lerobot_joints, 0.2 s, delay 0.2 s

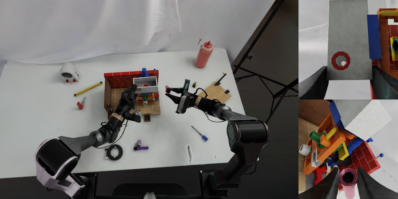R joints 3 109 -47 -68 -63 -14, 391 -109 170, 50 84 -21, 69 -24 69, 23. L joints -39 101 -34 -13 -61 96, 375 51 222, 88 -47 0, 1 1 -100, 52. Camera -7 -10 940, 42 0 -91, -3 -100 -1
{"right_j1.pos": 3.0, "right_j2.pos": 108.6, "right_j3.pos": -46.5, "right_j4.pos": -68.2, "right_j5.pos": -62.7, "right_j6.pos": -14.4, "right_grip.pos": 23, "left_j1.pos": -38.6, "left_j2.pos": 101.0, "left_j3.pos": -34.5, "left_j4.pos": -12.7, "left_j5.pos": -61.3, "left_j6.pos": 95.7, "left_grip.pos": 53}

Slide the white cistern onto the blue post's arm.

{"right_j1.pos": 3.0, "right_j2.pos": 108.6, "right_j3.pos": -46.5, "right_j4.pos": -68.2, "right_j5.pos": -62.7, "right_j6.pos": -14.4, "right_grip.pos": 0, "left_j1.pos": -35.7, "left_j2.pos": 102.4, "left_j3.pos": -36.8, "left_j4.pos": -8.9, "left_j5.pos": -60.0, "left_j6.pos": 94.1, "left_grip.pos": 12}
